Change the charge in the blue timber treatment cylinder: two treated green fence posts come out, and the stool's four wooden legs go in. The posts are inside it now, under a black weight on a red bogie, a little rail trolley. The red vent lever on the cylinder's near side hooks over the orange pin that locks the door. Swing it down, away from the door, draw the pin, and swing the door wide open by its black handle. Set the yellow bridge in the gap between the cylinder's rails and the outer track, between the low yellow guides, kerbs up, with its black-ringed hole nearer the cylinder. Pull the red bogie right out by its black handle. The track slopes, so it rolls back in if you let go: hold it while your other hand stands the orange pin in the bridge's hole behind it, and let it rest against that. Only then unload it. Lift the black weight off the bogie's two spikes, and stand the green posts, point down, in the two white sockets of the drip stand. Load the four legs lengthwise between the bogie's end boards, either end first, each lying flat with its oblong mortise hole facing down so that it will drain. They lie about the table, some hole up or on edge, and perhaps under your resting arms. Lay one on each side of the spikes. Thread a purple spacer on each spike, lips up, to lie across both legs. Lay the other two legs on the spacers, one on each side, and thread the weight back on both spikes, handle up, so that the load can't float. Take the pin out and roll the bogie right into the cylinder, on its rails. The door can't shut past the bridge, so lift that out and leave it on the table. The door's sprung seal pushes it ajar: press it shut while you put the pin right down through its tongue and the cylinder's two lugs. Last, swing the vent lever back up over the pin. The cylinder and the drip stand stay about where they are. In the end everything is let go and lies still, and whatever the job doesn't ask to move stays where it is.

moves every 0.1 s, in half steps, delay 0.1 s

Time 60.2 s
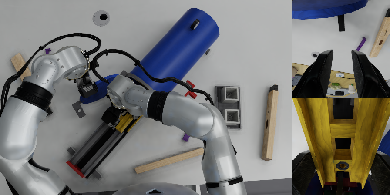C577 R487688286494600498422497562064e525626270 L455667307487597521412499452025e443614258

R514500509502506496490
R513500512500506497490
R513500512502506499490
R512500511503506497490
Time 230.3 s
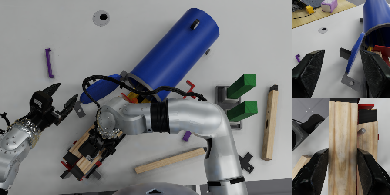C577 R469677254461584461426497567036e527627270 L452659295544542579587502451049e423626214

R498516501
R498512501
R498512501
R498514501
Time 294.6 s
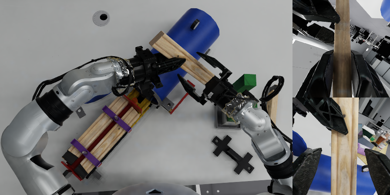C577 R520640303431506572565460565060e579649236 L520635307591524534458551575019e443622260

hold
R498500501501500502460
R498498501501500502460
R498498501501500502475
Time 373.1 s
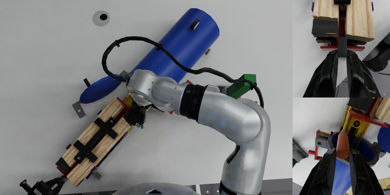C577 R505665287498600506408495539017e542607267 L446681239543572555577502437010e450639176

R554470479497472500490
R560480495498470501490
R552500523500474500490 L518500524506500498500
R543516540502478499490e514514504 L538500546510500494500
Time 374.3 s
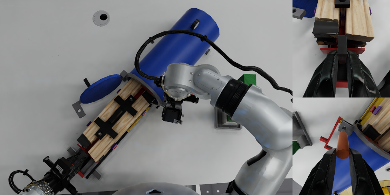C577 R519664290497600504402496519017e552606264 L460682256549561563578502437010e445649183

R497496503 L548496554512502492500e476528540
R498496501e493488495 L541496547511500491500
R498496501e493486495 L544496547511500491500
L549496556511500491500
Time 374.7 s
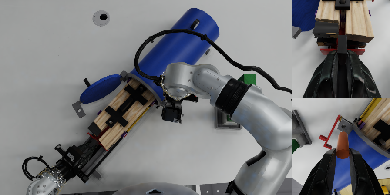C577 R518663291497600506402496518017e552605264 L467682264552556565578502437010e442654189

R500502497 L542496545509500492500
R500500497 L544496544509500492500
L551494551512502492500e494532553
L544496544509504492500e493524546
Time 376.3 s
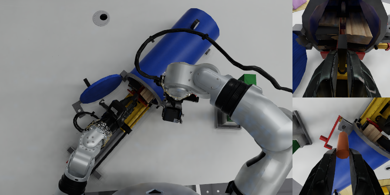C577 R519664291497600505402496519017e551604264 L494683297557537573579500438010e450672221

L525494523
L523494520504504499500
L522494518
L523494520
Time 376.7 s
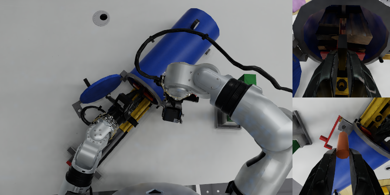C577 R519664291497600505402496519017e551604263 L498683301558535574579500438010e453673225

Re495492497 L516492512
Re495492497 L515492511
L516492512
R499504498 L519492515506504500500
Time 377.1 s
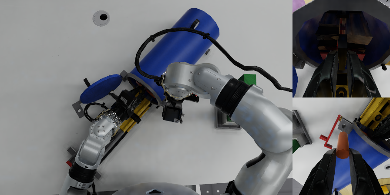C577 R519663291497600505402496519017e551603263 L499683303558535574579500438010e454673227

L518492514506504500500
L516492512
L512492508
L510492505
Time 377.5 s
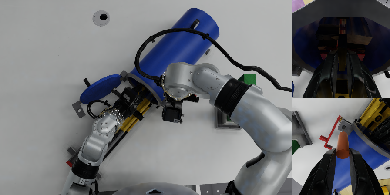C577 R518664291497600505402496519017e551603263 L501683304558534574579500438010e455673229

L508492503
L508492503
L508492503
L508492503
L508492503
L508492503
L508492503503504500516
L508492503503504500516
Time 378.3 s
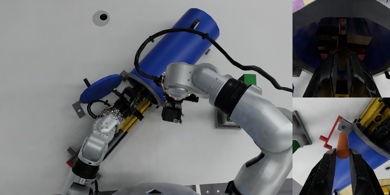C577 R518664291497600505402496519017e551603263 L500685304557535574579500439015e455673229

L511482504504504499510
L514476504507506499500
L514476504509506498500
L517472504510508496500
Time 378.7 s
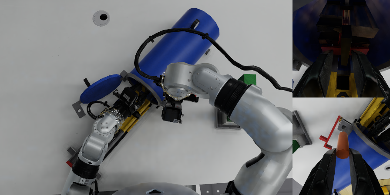C577 R518664291497600505402496519017e551603263 L500686304556538574580500440025e455673229

L517472504510506496500
L497464481507506496500
L478454460507508496500
L479448458510508496500
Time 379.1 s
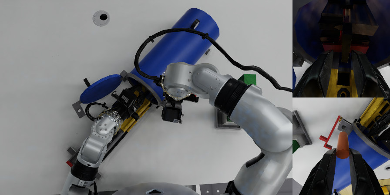C577 R518664291497600505402496519017e551603263 L496686301554538575581501441025e453673226

L486440459504510499514
L486436459497508505514
L487446461485508513532
L492462467476508518525
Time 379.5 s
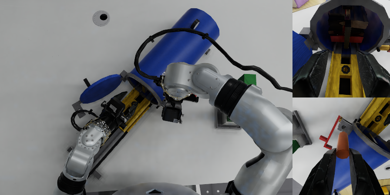C577 R518664291497600505402496519017e551603263 L490679294553544572580501440050e449671224

L493496471470508524531
L492526470469508525520
L499524477479506516510
L504520486488508511500
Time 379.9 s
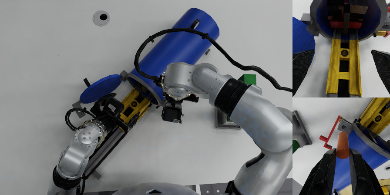C577 R518664291497600505402496519017e551603263 L487682290546564562580501440081e448669231

L508516491494508508500e485490508
L508516493495508507500
L514510495497508503500
L514506498498508501500
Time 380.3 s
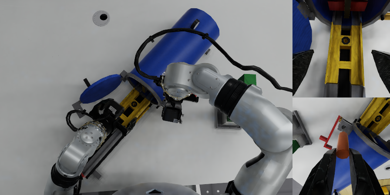C577 R518664291497600505402496519017e551603263 L485688288542570557580502439081e446668231

L513504499498508501500
L511502501498508501500
L511502501498506501500
L510502502500506503500e485486510
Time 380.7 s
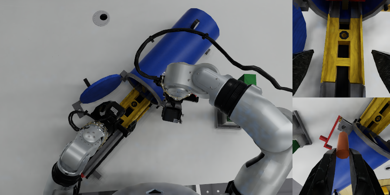C577 R518664291497600505402496519017e551603263 L485691286540574554579501439081e446668231

L511496504501506502500e482484510
L518490503502508496500
L521484506505508493500
L517484507506506495500
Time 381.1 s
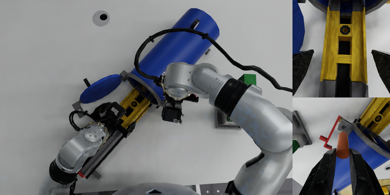C577 R518664291497600505402496519017e551603263 L485693286538576553579502439081e444667232

L515484505506506495500
L515484505505506496500
L515484505505506496500
L514484507505506496500
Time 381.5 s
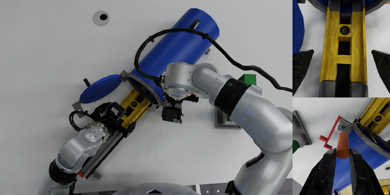C577 R518664291497600505402496519017e551603263 L485693286538576553579502439081e444667232

L514482507506506495500
L514482507506506495500
L515482508506506495500
L514482507505506496500
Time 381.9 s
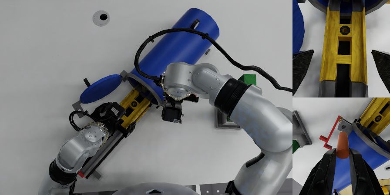C577 R518664291497600505402496519017e551603263 L485693286538576553579502439081e444667232

L514484507505506496500
L514484507505508496500
L514482507506506495500
L515482508506506495500
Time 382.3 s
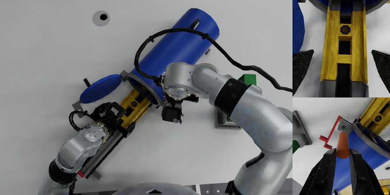C577 R518664291497600505402496519017e551603263 L484693286538576553579503439081e444667232

L517482507506506495500
L517482507506506495500
L517482507506506495500
L517482507506506495500
L515482505505506496500
L514482507505506496500
L511486504505506496500
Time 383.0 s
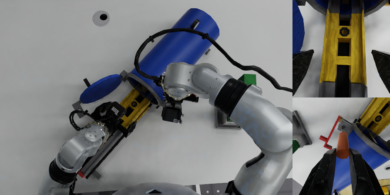C577 R518664291497600505402496519017e551603263 L485692286540575553579502438081e444667232

L510488505503506497500
L510488505505504496500
L510490502503504497500
L510492502
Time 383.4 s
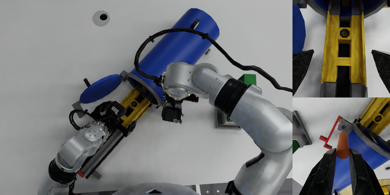C577 R518664291497600505402496519017e551603263 L485692286540575553579502438081e444666232

L510490505503504497500
L508490503503504497500
L510490502503504497500
L522500516505506496500
L531510526505508496500
L533514532506508498500
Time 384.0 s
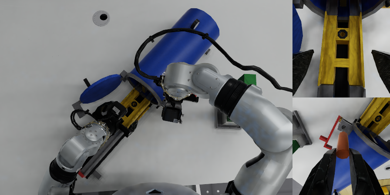C577 R518664291497600505402496519017e551603263 L488693288542574553578501437081e444667233

L528510526506508498500
L524508521506506498500
L520506520504504499500
L516504518
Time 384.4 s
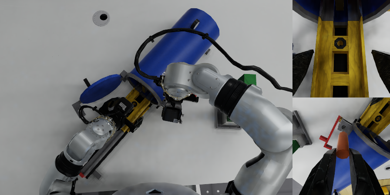C577 R518664291497600505402496519017e551603263 L491697291542574552577501436081e445666235

L515502517
L515500517504504499500
L517500517506504498500
L515498517506504498500
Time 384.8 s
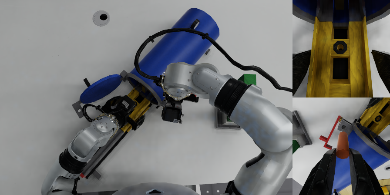C577 R518664291497600505402496519017e551603263 L492699292542574552577502436081e446667236

L512494514506504498500
L509490511
L508486509504504499468
L508486509504504499468
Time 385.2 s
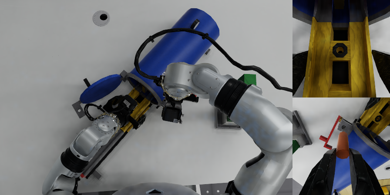C577 R518664291497600505402496519017e551603263 L492700293542574553577502436068e446667236

L509488508503502497482
L511488506503504497486
L510488505503504497486
L510488505503504497486
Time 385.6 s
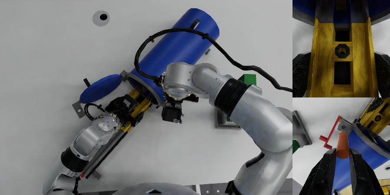C577 R518664291497600505402496519017e551603263 L492700293542574553577502436064e446667236

L510488505503504497490
L510488505503504497490
L510488505503504497490
L510488505503504497490
L508488506505504496490
L508488506
L508490506
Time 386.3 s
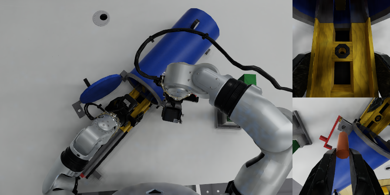C577 R518664291497600505402496519017e551603263 L492700293542574552576502435064e446666237

L508490506
L510490505
L510490505
L508490506
L508490506
L510490505
L510490505
L508490506
L510490505
L510490505
L508490506
L508490506
L510490505
L510490505
L510490505
L508490506
L510490505
L510490505
L507482505
L507472505
L507446505505500496490
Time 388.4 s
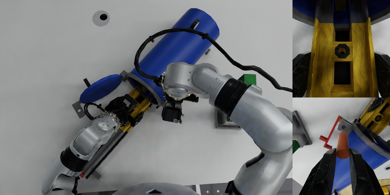C577 R518664291497600505402496519017e551603263 L492699293543574552576502435064e446666237

L505428506508500493490
L484420485516500488490
L467418465524500482490
L449438449521498484490
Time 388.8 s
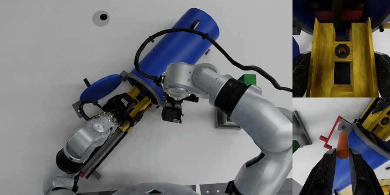C577 R518664291497600505402496519017e551603263 L490687290547567557576502435064e444665233

L448454447517500485490e435468405
L451458450518500487490e440454396
L471466470515502490490
L473470473512502492490
